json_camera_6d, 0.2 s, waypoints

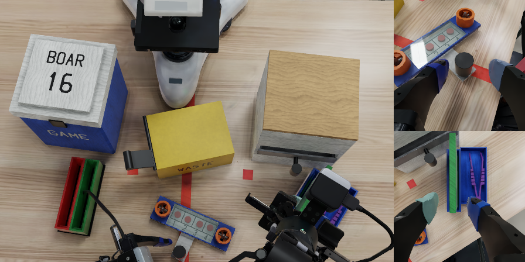R 167 121 746, 33 -19 92, 82 54 -19, 33. L -40 217 843, 85 -18 49, 36 88 -31, 45. Camera 903, 0 -33 -94
{"right": {"position": [0.167, 0.121, 0.746], "rotation": [0.458, -0.822, -0.339, 0.824, 0.536, -0.186], "gripper": 0.033}, "left": {"position": [-0.040, 0.217, 0.843], "rotation": [0.378, -0.446, -0.811, 0.365, 0.877, -0.312], "gripper": 0.045}}

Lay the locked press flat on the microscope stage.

{"right": {"position": [0.167, 0.123, 0.748], "rotation": [0.461, -0.820, -0.338, 0.822, 0.539, -0.186], "gripper": 0.034}, "left": {"position": [-0.037, 0.216, 0.851], "rotation": [0.377, -0.440, -0.815, 0.369, 0.878, -0.304], "gripper": 0.045}}
